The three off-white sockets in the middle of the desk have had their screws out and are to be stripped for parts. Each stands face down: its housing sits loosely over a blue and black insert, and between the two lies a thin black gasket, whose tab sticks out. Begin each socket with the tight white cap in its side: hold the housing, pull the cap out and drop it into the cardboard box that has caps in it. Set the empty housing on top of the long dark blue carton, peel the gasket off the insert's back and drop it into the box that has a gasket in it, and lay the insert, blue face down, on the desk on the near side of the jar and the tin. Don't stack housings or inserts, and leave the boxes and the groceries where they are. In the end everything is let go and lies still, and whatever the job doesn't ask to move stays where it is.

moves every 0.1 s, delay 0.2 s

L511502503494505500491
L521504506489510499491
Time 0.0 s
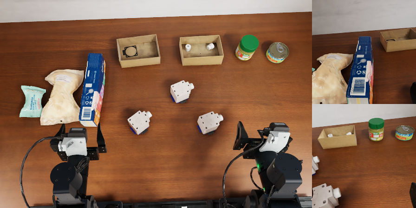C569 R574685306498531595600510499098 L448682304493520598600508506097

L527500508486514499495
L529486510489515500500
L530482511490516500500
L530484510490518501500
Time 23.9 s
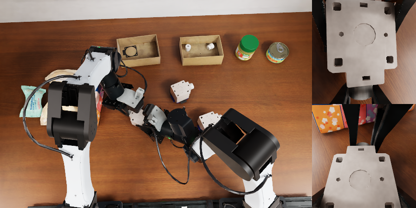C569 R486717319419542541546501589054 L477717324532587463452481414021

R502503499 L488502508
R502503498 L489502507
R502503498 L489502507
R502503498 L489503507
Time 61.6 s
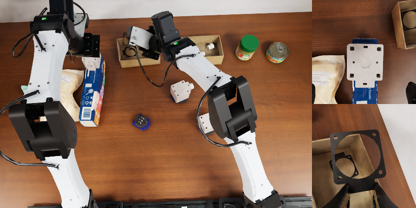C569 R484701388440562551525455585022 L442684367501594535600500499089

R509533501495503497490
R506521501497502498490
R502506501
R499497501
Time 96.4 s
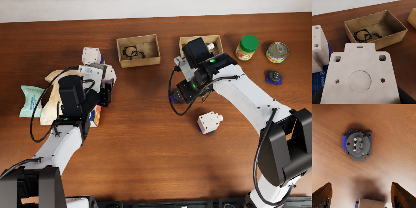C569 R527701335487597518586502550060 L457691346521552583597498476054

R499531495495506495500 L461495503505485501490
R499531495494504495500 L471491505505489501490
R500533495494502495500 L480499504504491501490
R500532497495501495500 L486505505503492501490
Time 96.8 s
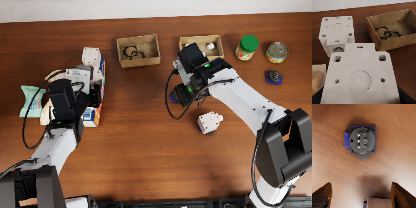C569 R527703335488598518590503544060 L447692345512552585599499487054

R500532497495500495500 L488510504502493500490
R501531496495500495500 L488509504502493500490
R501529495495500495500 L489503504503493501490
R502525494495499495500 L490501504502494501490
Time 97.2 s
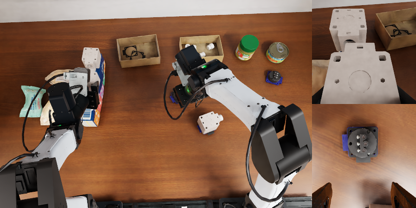C569 R526707336488598518590503543060 L445697345509551585600498490054

R502522494495499495500 L491500505503495501490
R502521494495499495500 L493500506503496501490
R502521495496499495500 L493501505503496501490
R502521495496499495500 L493499505503496501490
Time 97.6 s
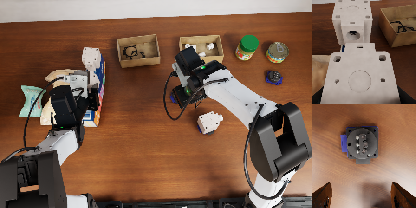C569 R526708336489598518591503542060 L445700345507551586600498492054

R501517495496499496500 L494498504502497501490
R501509497498499498500 L494497503501497501490
R501503499 L494496503501497501490
L494496503502497501490
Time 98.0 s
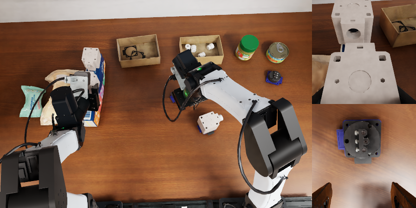C569 R527713334492599514590501543060 L444701346507550586600499493054

L494496503502497501490
L494497503501497501490
L495497503
L496497503
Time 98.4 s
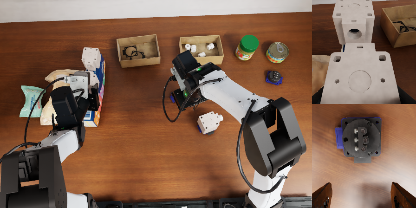C569 R527713334492599513590501543060 L444701346506550586600499494054

L497497503
L498497503
L499497502
L499497502
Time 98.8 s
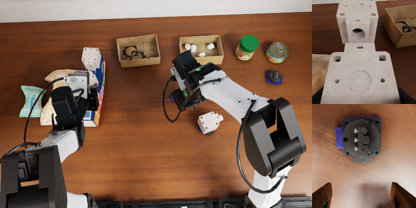C569 R527714334492599514590501543060 L443701346504550586600500495054

L500497502
L500497503
L501497502
L501497502
L501497502
L501497502
L501497502
L501498501
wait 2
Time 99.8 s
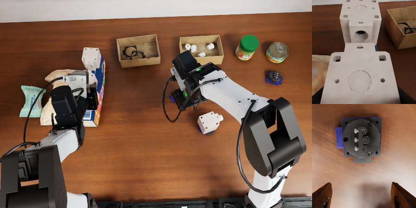C569 R527714334492599514590501543060 L443701346504550587600500496054

hold
R500507501 L501500500501500499536
R500514502500499500500 L501501500500500500536
R500520502 L500502500500500500522
R500525501498498499500 L501503499
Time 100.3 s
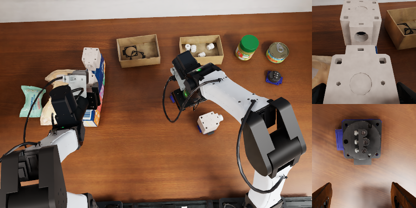C569 R526714335491598515590501544060 L443700347504549587600500496088

R500526501497499498500 L500490505503500500500
R500524501497499499500 L500476510507500500500
R500518502 L500467503505500500500
R500513501 L501466493502500500500
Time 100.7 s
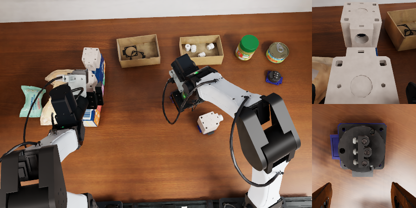C569 R526721336492599515589501545060 L442698348503548588600500496089

R499510500 L501466489
R499508499 L500468492503500500500
R500507499 L499476492501500500500
R500505499 L499479492
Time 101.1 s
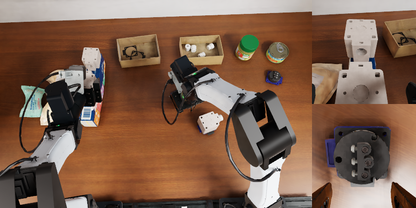C569 R525724337492599514589501545060 L443690346504548588600500496089

R500505499 L499480493501500500500
R500505499 L500481494
R500505499 L500483495
R500504499 L500483495
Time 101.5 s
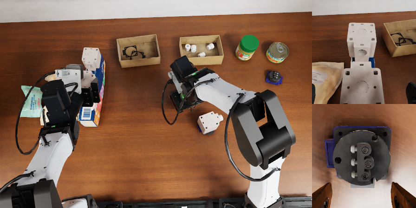C569 R525724337492599514589501545060 L442687343503550586600499497089

R500502500 L500484494501501500500
L500485495
L501487498
L502490498
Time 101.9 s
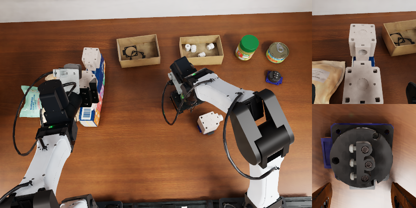C569 R526725336493599513589501546060 L442684342503551586600499497089

L502492498
L502493498
L502492498
L501493499
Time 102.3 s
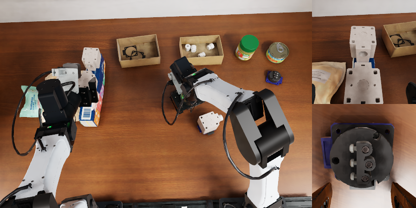C569 R526725336493599513589501546060 L442683342503551586600499497089

L501496499
hold
hold
hold
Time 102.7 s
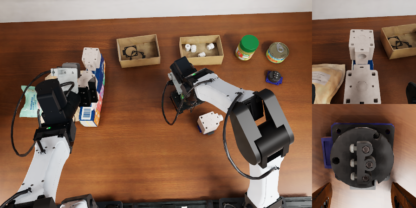C569 R526725336492599513589501546060 L442682342504549587600499496089

hold
R499500500501500500460
R499499501501500500460
R500500500500500500475
R500500499500500499492
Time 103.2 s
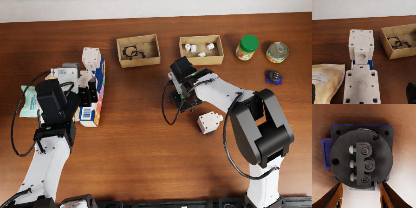C569 R525725337492599514589501545022 L442681342504549587600499496089

R500500499500500499493
R500500499500500499493
R497487504503500501490
R495474510506500503490
R495470510506500503490
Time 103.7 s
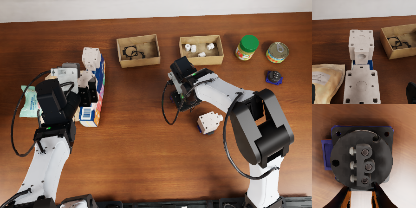C569 R525725337492599514589501545022 L442681342504549587600499496089

R495467510506500503490
R494463509506500503490
R495462509506500503490
R495458509506500503490
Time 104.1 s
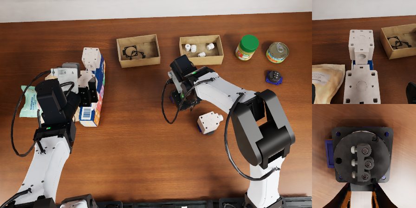C569 R525722337492599513589501545022 L442681342504549587600499496089

R495455509506500503490
R488447516510500505490
R482442523513500507490
R476447530515500509490
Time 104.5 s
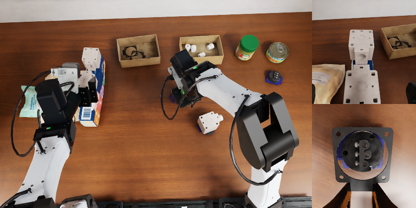C569 R525714338492599514589501545022 L442681342504549587600499496089

R472456533515500509490
R471466531514500508490
R468476532513501508490
R467488532512501508490
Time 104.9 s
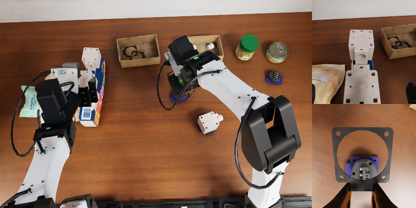C569 R518702348484595528589501546022 L442681342504549587600499496089

R469497530510502507490
R470499529509502506490
R469496532510502507490
R469493532511502507490
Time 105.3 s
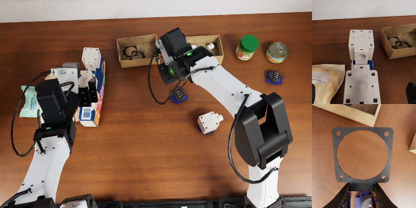C569 R508701359476589539588503547022 L442681342504549587600499496089

R469493532511502507490
R469494532511502507490
R470495531511502507490
R471498531510502506490
